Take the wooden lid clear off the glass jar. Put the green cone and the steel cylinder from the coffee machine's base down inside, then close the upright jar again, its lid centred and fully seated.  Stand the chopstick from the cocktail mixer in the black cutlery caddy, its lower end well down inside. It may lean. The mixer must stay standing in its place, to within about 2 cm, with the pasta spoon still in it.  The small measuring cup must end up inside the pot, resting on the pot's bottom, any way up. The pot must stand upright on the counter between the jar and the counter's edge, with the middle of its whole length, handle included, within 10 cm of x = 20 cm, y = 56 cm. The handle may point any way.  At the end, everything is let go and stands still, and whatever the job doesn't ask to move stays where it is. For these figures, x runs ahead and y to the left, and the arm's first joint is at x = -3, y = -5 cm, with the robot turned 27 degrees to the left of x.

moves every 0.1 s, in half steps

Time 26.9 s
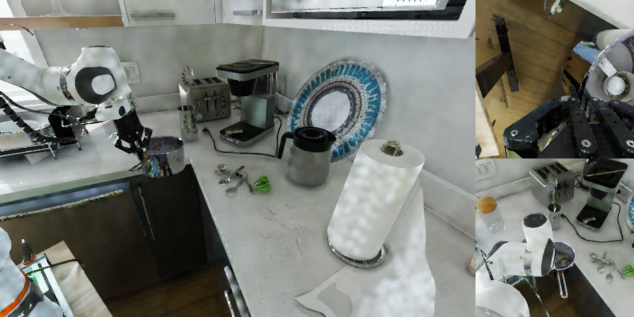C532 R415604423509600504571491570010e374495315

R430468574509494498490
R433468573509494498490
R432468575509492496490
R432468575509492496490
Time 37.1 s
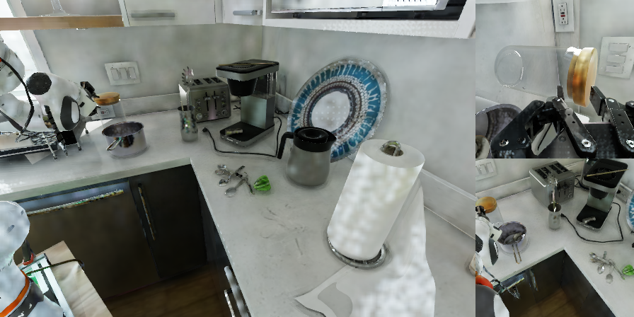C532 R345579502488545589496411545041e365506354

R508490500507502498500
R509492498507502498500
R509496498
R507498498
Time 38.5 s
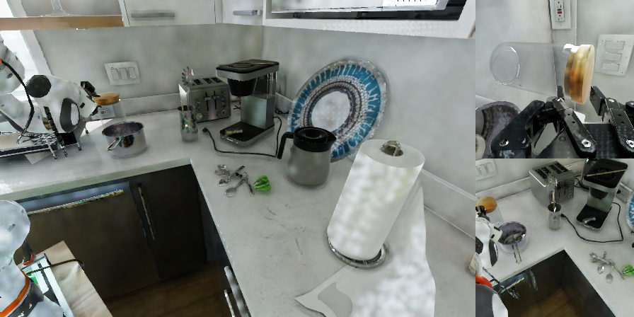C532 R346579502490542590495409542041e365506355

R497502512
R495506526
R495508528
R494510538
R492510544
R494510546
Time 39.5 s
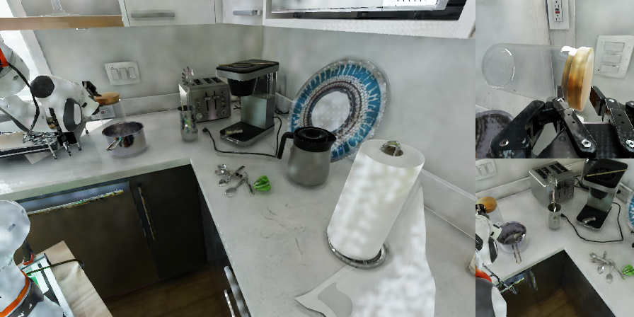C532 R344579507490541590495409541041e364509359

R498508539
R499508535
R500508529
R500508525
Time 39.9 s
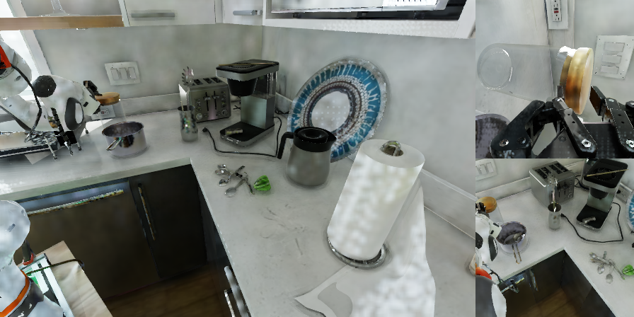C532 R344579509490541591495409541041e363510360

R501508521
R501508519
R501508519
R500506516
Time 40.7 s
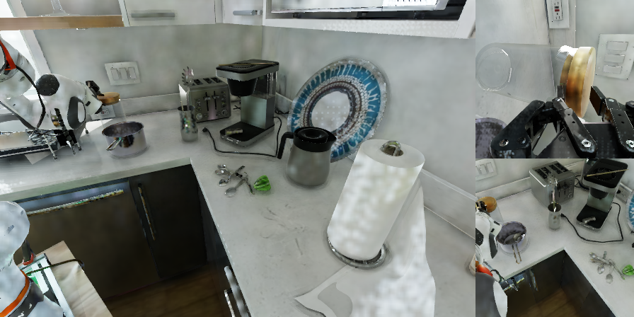C532 R344581512490542590495409542041e363511362

hold
hold
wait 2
R501500498500500500460
R501500498500500500460
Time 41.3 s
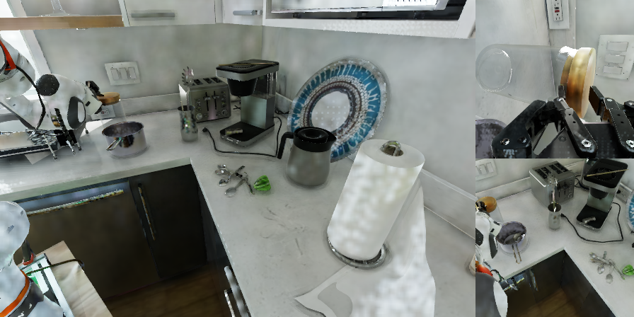C532 R344581512490542590496409542033e363511362

R501500498500500500462
R501498498501500498472
R501500496500500500476
R501500496500500500476
R501500496500500500476
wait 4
R501488496
R501476496
R501464496
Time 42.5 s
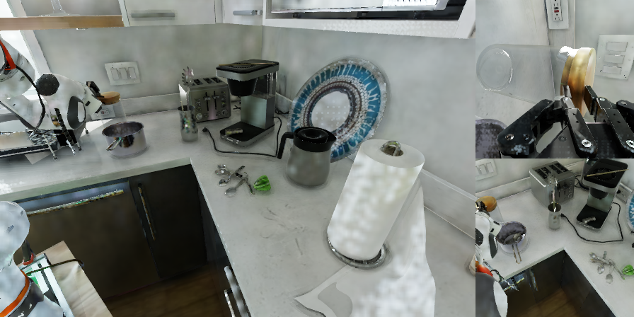C532 R344580512489542590496409542024e363511362

R501454496
R501444496
R501438496
R491446481499496498490
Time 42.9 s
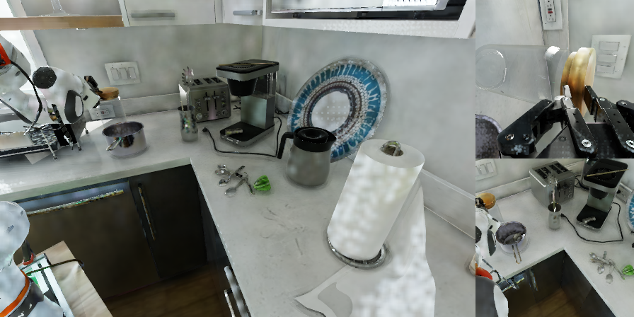C532 R344574512489542590496409542024e364509359

R480456466499494496490
R465474445499492496490
R453488427499490496490
R450496416499488496490
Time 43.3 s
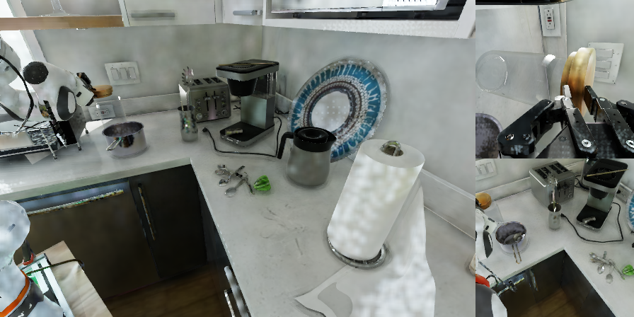C532 R340571506486543589494410542024e365506353

R452494410501488496490
R456490409503488497490
R456488409503488497490
R455488411503488495490
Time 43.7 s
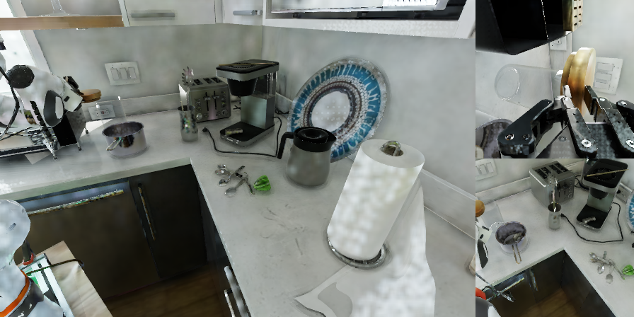C532 R332572494481544588491410543024e365502346

R455488411505488495490
R455488411505490495490
R457488414505490497490
R462488419505490497490
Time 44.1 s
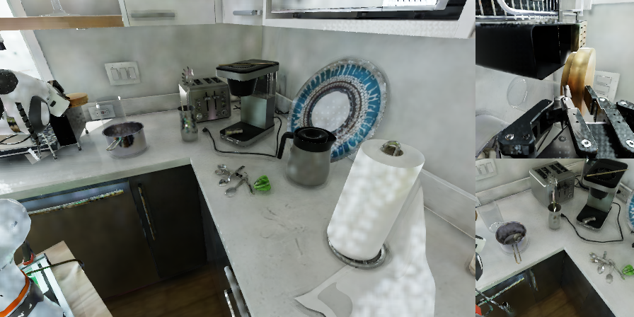C532 R325573482476544587487410542024e366499339

R467486429505492497490
R477484440505494497490
R486482459
R490482468
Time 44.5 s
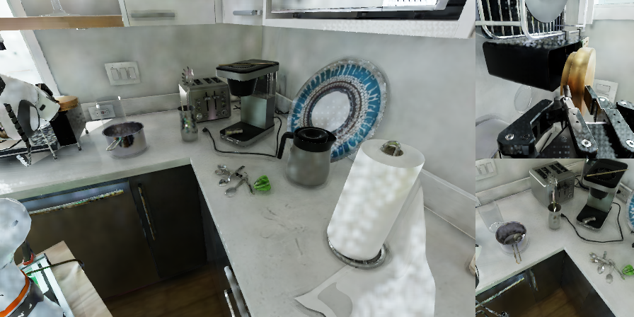C532 R320573473473544586485410541024e367498334

R490482475504498499490
R488484476
R489484478
R489482478504498499490
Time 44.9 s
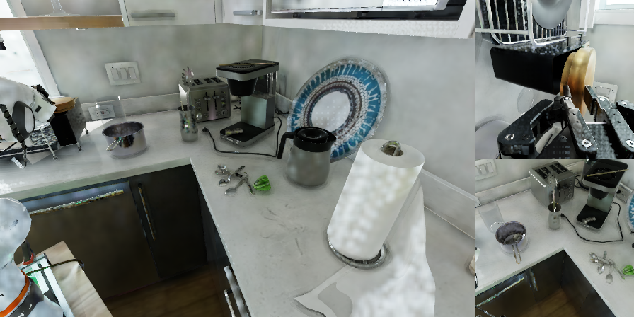C532 R319573470472544585484410541024e367497332

R491482481
R491480481506498500490
R492482483506498500490
R494482490
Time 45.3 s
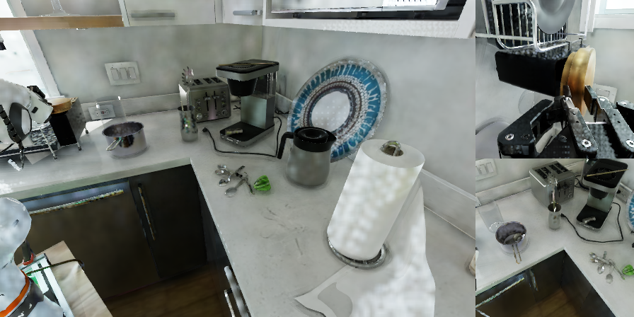C532 R317573467471544585483410541024e368497330

R497482495
R498480499
R498480499
R498480499
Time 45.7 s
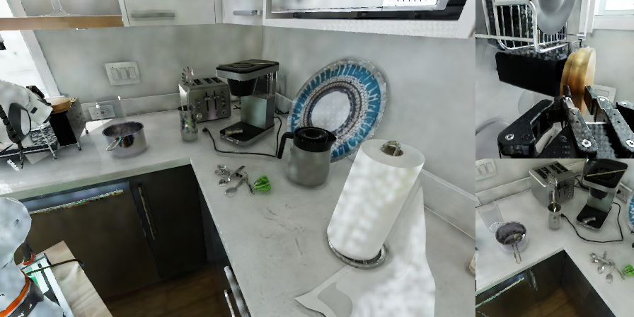C532 R317573467471544585483410540024e368497330

R498484499
R500488500
R502494501
hold
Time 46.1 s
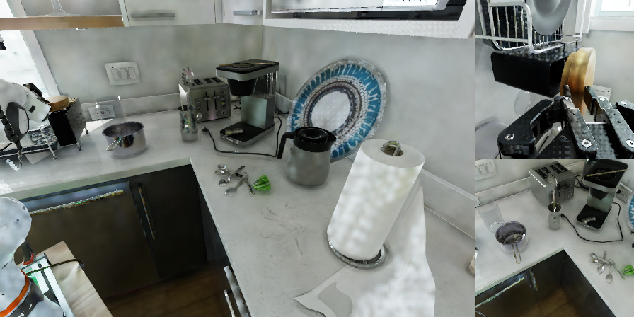C532 R317571467471542586483409539024e368497329

hold
hold
hold
R500518506
R498534508
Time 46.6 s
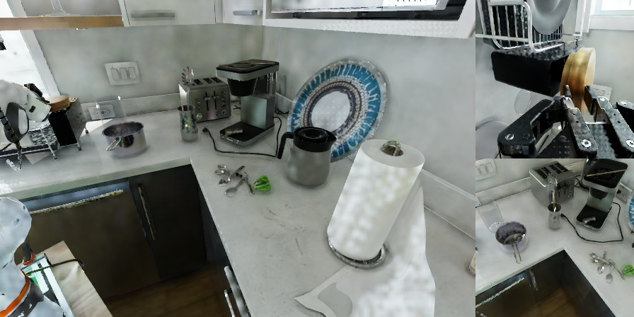C532 R317571467471542586483409539024e368497329

R497538510
R495540511
R493528511
R493518511
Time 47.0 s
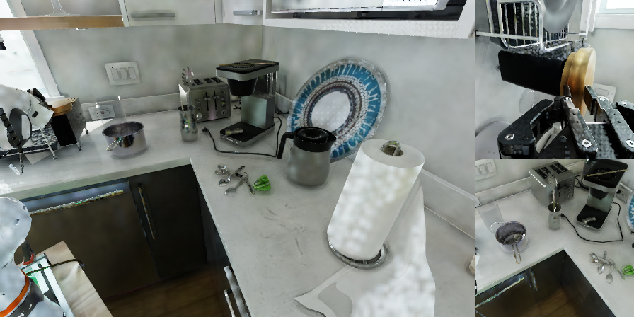C532 R318576467472542586482409539024e367497332

R492510508
R492510508
R492510508499500502517
R492510508499500502517
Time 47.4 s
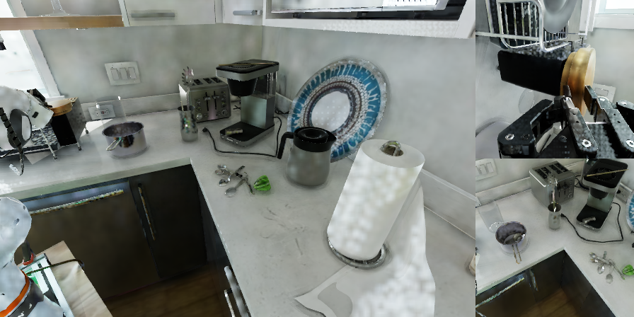C532 R318576467472542586482409538027e367498333

R494508509499500502517
R494506509499500502511
R495502509
R498500508
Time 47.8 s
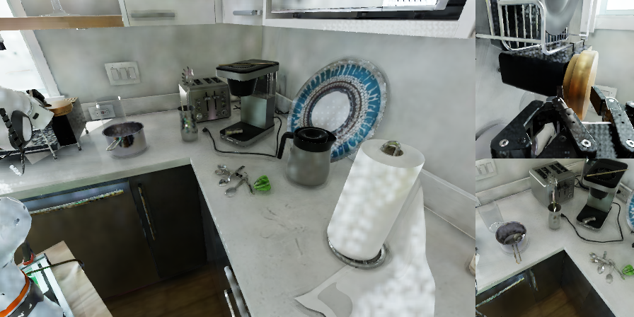C532 R317577467471542586483409539041e366498334

R499498504
hold
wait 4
R512496470494500498500
R523494444491500495500
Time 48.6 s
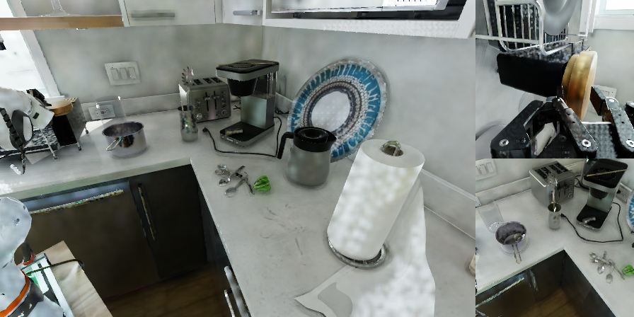C532 R317577468471542586483409539041e366498333

R542492422481500493529
R556490407474502489529
R577492413473502486526
R589496423475502487517
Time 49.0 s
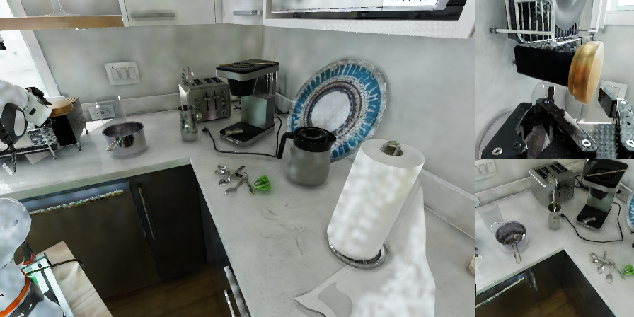C532 R323576460474551582481414548066e371496322

R600508436479502486508
R605520448481504487500
R605526456483504487500
R602528459483502487500
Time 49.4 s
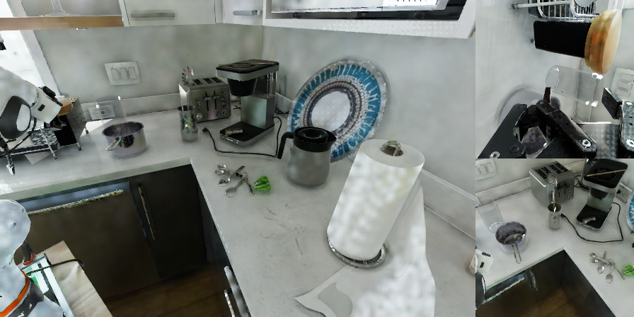C532 R338577455479559578479419555070e376495311

R600526461483500487500
R597522462483500487500
R595520461482500489500
R596520459484500490500
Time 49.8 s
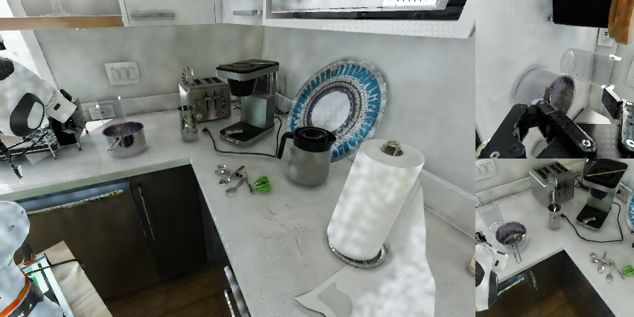C532 R353580453484565574478425562070e379496306

R596520459484500490500
R596522459484498490500
R592520458482498489500
R591520460482498491500
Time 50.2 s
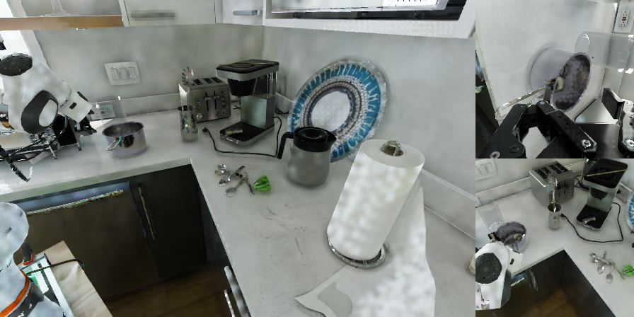C532 R368583450489571569476430568070e381497302

R591520460484498491500
R589518462484498491500
R588518464484498491500
R588518464483496493500
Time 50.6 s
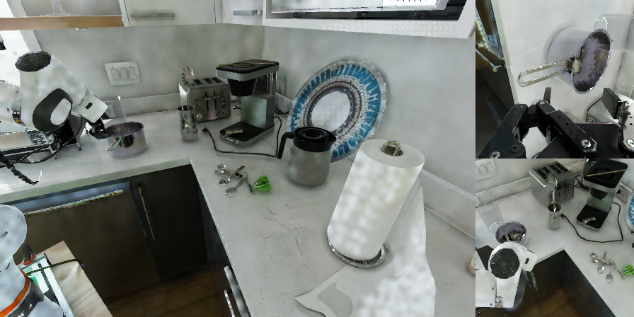C532 R382586446493576564475436573070e381497299

R587514468483496493500
R589514468483496493500
R589514470483496495500
R587514470483496495500
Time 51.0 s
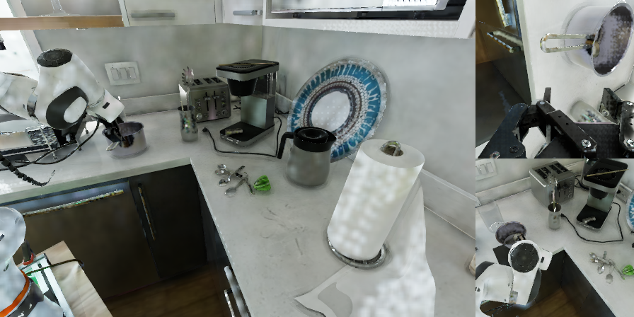C532 R397589443495581559475442577070e382498298

R587516470483496495500
R588516472483494495500
R588518474483494495500
R589520476483494495500
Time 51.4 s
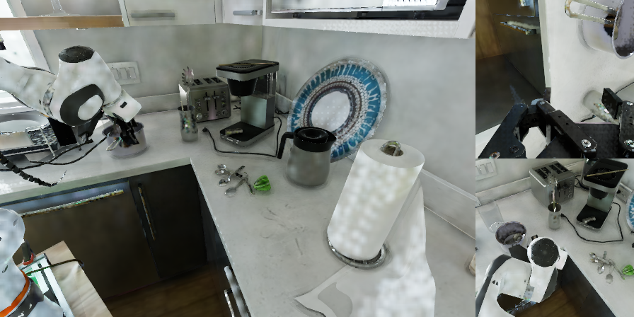C532 R410590439497584554475447581070e383498299

R591522477481496495500
R589524478481496495500
R591524479480496497500
R591524479480494497500
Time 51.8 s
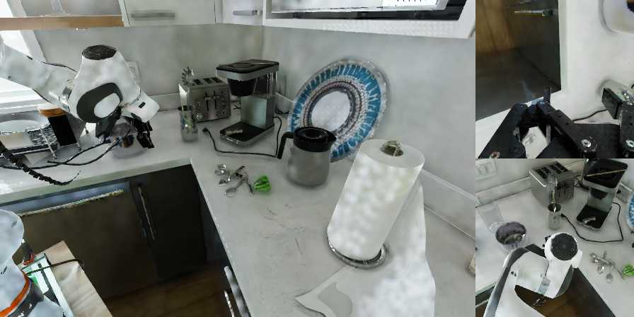C532 R424593435499588548475454585070e384497302

R591522479480494497500
R591520479480494497500
R591520479480496497500
R591522479482496497500
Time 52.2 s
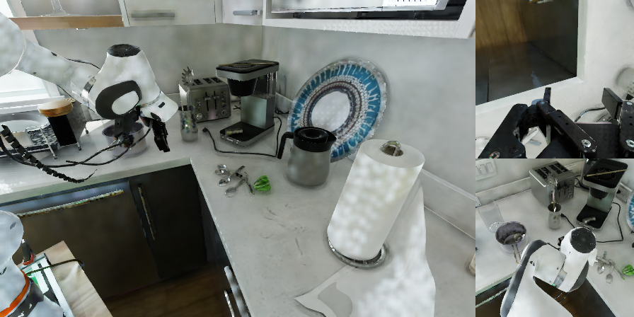C532 R437595432500591542475460588070e385497307

R591522479482494497500
R591522479482494499500
R586520482484494500500
R585520484485494502500
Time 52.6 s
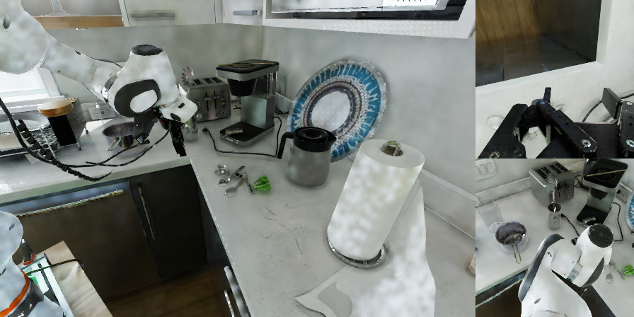C532 R453598428503594534474468591070e386496315

R585520485485494502500
R585522485487494503500
R587522486487494503500
R587522486486492505500
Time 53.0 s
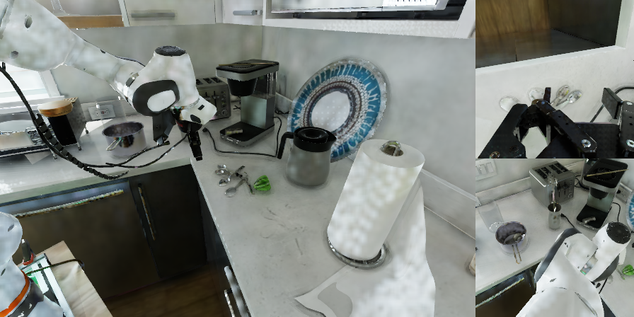C532 R467601424503596529474473593070e388497325

R584520487488492505500
R586520490488492505500
R586520490490492506500
R586522490490492506500
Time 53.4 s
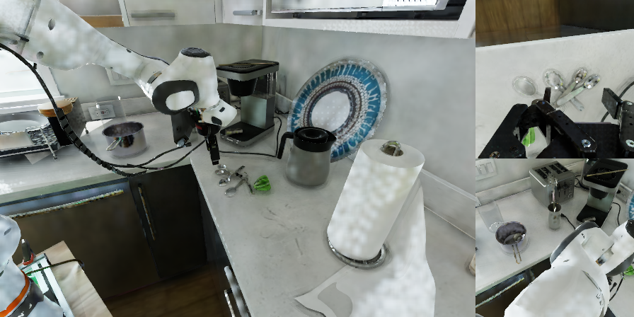C532 R481603420503597524474478594070e390500335

R587522490490492506500
R587522490492492506500
R589522493492490506500
R587522492494490509500
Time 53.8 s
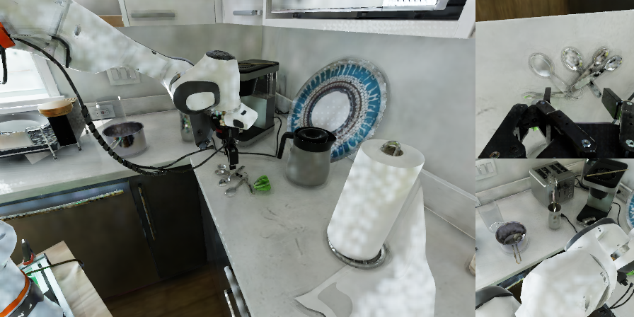C532 R495606416502598519473482595070e395505346

R586524494494490509500
R587524499495490509500
R582524501495490509500
R558520507498492508500
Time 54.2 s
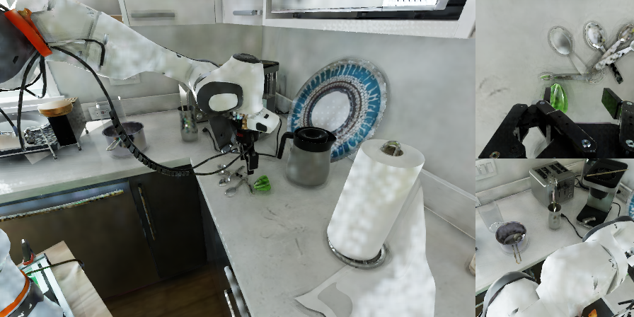C532 R509608411500599515472486595070e402511354

R551518512498492508500
R542514513500490508500
R538510514502490509500
R534510513502492507500
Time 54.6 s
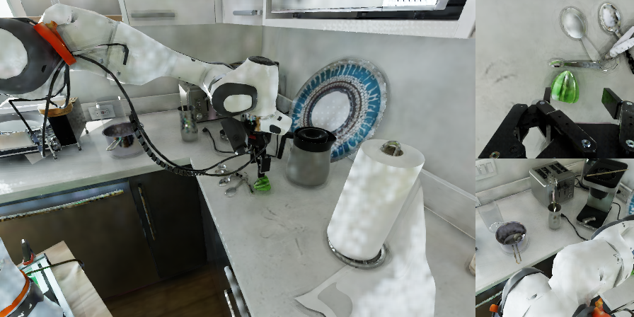C532 R517610410500599512471488595070e408517358

R528508512504492507500
R519508513504492507500
R514506516504492507500
R510506515504492507500
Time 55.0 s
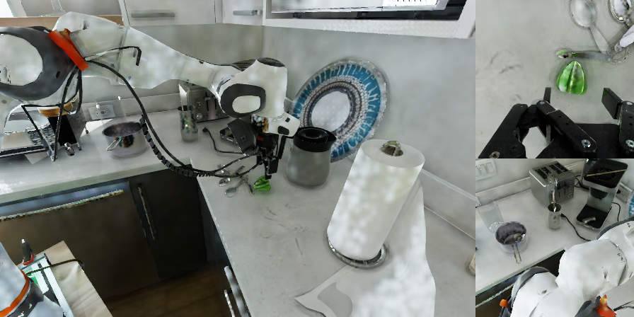C532 R521611409500599511471489595070e412520359

R508506517506492508500
R508506517506492508500
R506506516506494508500
R502504517506494508500
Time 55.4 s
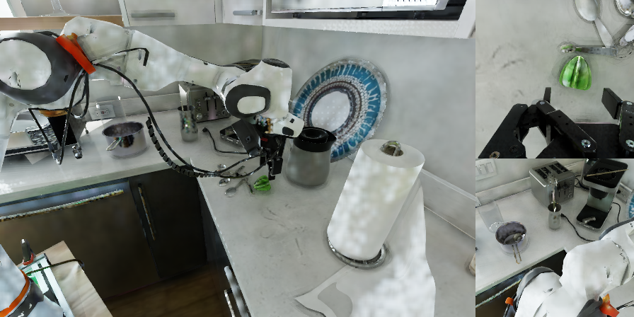C532 R524612408499599511471490595070e414522360

R495502517506494508500
R491502518506492508500
R488502520506492508500
R488502520506494508500
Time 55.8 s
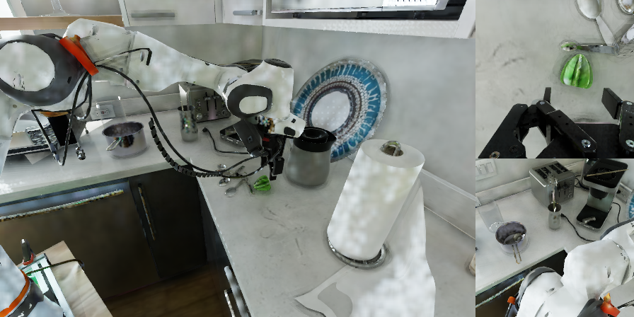C532 R525612409499599510470490595070e415523360

R487502519506494508500
R492500514507494506500
R495500509503496503500
hold
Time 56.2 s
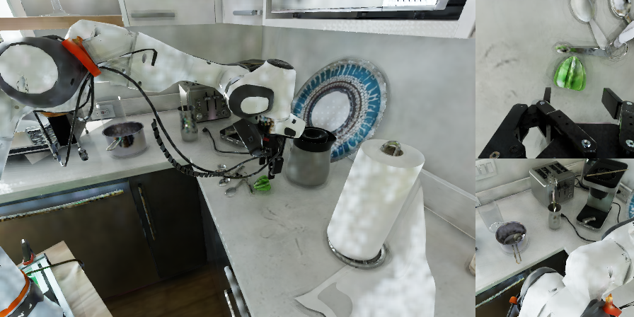C532 R523612411496599513468487594070e416524360

hold
hold
hold
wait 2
R498510499492512498500
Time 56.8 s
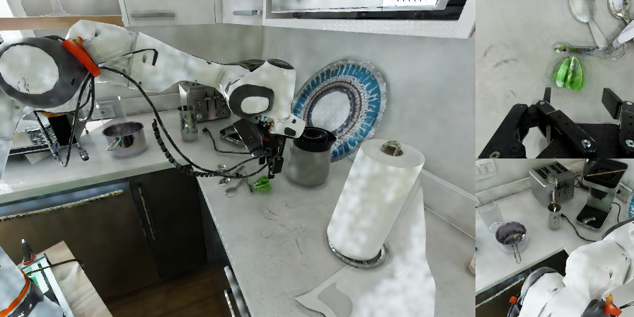C532 R523612411496599513468486594070e416524360

R498522501486524496500
R499532504479534494500
R499540502473536493500
R506548500475530491500
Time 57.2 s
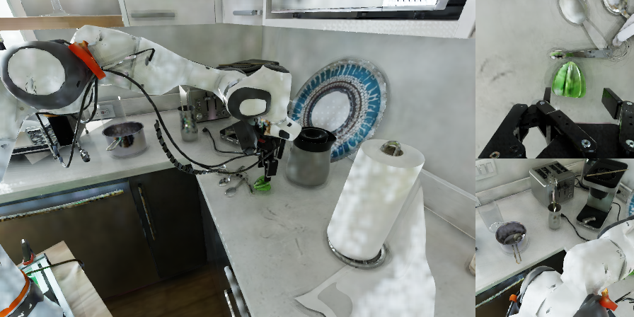C532 R521617412495600507481492598070e416526363

R509554498480522490500
R514552493486514490500
R518546488490510491500
R516526488492508492500
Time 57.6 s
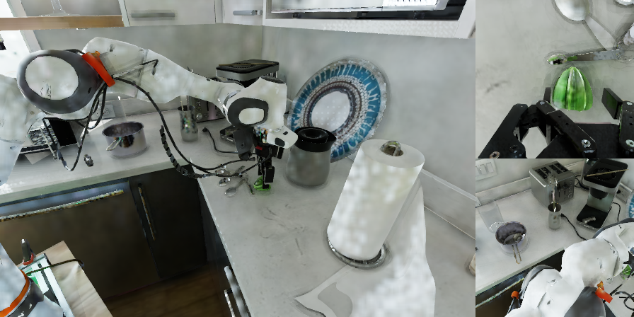C532 R521625413496600502487498599070e416530366

R513510491494506492500
R510498492496504493460
R510494494496504493460
R510492494496504493460
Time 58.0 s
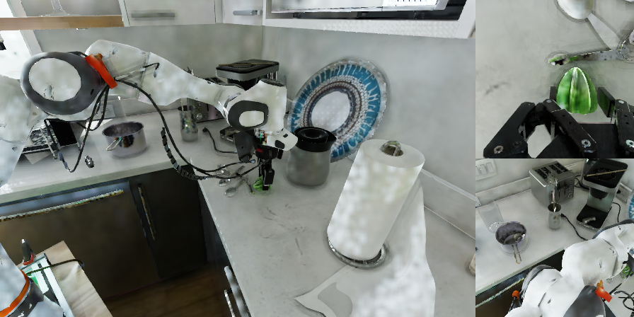C532 R522627412497600501488498599054e416531367

R510494494496504493460
R508494494496504493460
R503496497497502495460
R499500498499500498460
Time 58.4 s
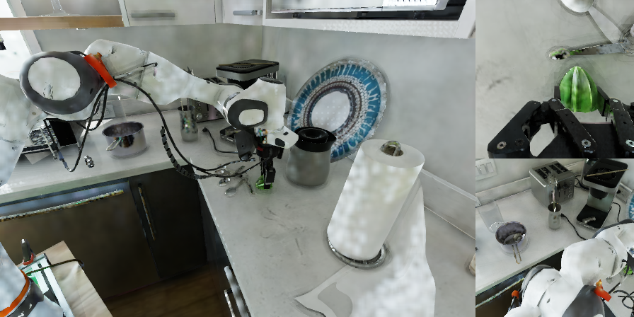C532 R523626412500600500489500599048e416530367

R495502497498500499460
R495502495
R497502495
hold
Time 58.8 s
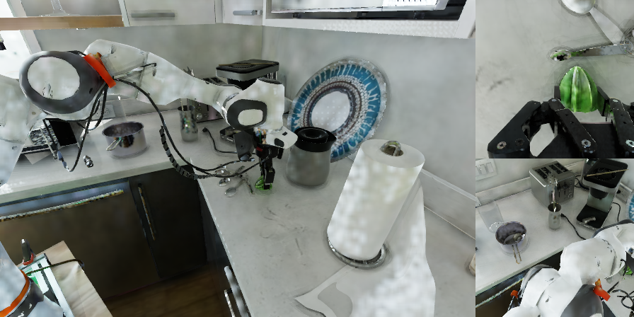C532 R523626412500600499489501599048e415530367

hold
R495462503
R493426504
R492428506
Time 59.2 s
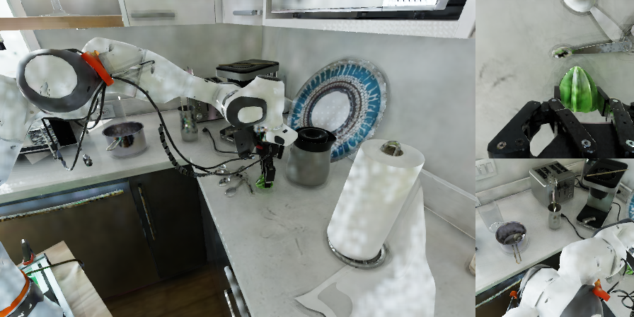C532 R524622412502600499489501599048e415529367

R488444505
R487468503
R490488499
R490496499
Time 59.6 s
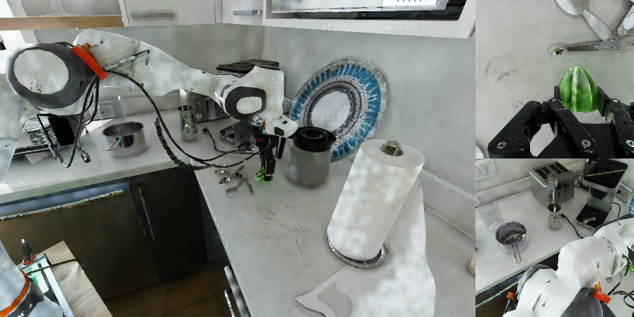C532 R523617412502600500489500599048e414527365

R490498499
R494496500
R498494501
R501494502
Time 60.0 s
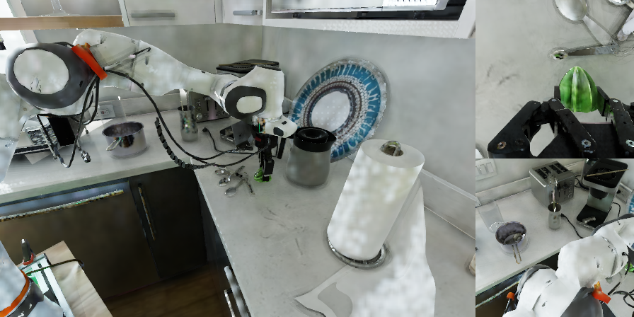C532 R522617412500600499489501599048e414527365

R503496503
R504498501
R504500499
R505502497
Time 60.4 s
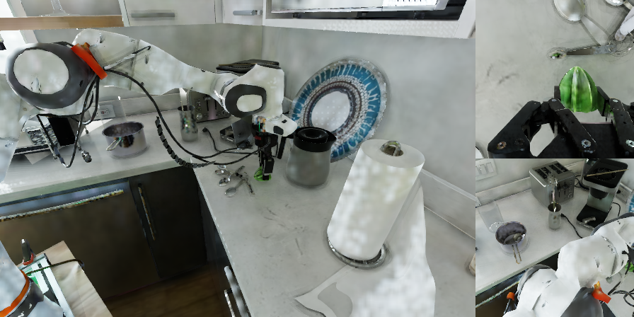C532 R522617412500600499489501599048e414527365

R502502499
hold
hold
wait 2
R484488514502492499490
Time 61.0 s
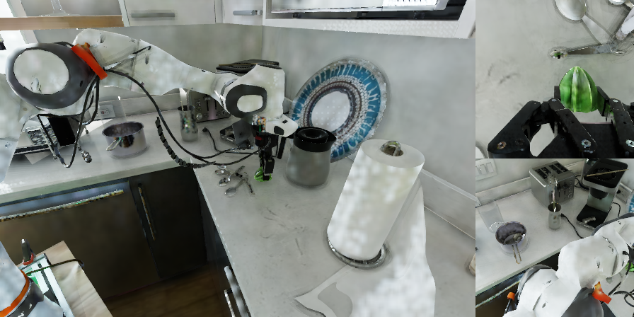C532 R522617412500600499489501599048e414527365

R467474524505488497490
R445466535507482498490
R426462544509476496490
R411466545509474496490
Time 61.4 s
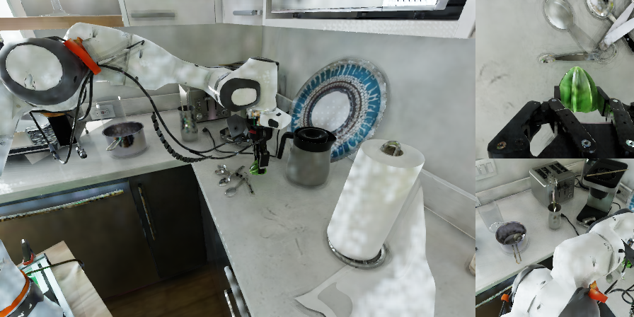C532 R517612418501600500482500598048e410524365

R406472543510472494490
R404476541512472495490
R403478538512472495490
R406478535511474497490
